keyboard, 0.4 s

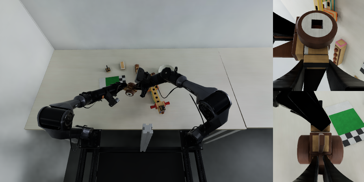R -6 744 435, -70 71 10, 20 5 98, 5. L -82 753 447, 75 39 54, -50 87 6, 31. Camera 934, 0 88 48, 100 0 0

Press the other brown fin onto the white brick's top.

R> a1 f1 s1 x5 L> r1 x31
